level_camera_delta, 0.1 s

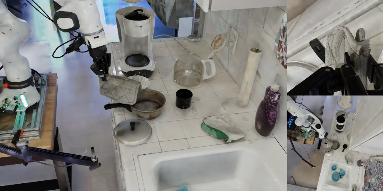R -165 720 1127, 17 98 -7, 37 0 93, 16. Camera 870, 0 59 81, 100 0 0

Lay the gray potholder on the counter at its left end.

R470496540500497497484
